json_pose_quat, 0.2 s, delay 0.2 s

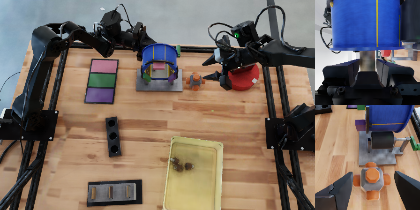R 200 -160 122, 0 77 -64, 100 0 0, 50. L 289 20 125, -30 -95 1, 0 -1 -100, 30. Camera -232 -10 863, 37 3 -93, 4 -100 -1
{"right": {"position": [0.200, -0.160, 0.122], "rotation": [0.297, -0.642, -0.640, -0.300], "gripper": 0.050}, "left": {"position": [0.289, 0.020, 0.125], "rotation": [0.105, -0.107, -0.696, 0.702], "gripper": 0.030}}

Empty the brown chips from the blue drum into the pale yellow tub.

{"right": {"rotation": [0.297, -0.642, -0.641, -0.300], "gripper": 0.052}, "left": {"position": [0.287, 0.020, 0.132], "rotation": [0.106, -0.108, -0.696, 0.702], "gripper": 0.000}}
